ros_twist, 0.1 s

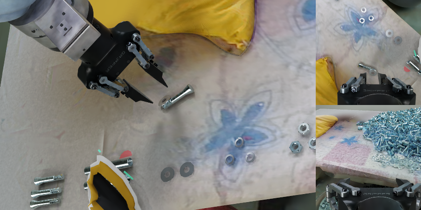R 297 -330 111, 78 23 -58, 26 -96 -3, 103. L 546 221 36, 0 -1 -100, -64 77 0, 27. Camera 109 -233 710, 46 49 -74, 4 -84 -54

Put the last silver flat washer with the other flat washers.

right_twist: {linear: {x: 0.000, y: 0.000, z: 0.000}, angular: {x: 0.00, y: 0.00, z: 0.00}}
right_gripper: {position: 0.103}
left_twist: {linear: {x: -0.003, y: -0.005, z: 0.001}, angular: {x: 0.00, y: 0.00, z: 0.00}}
left_gripper: {position: 0.028}
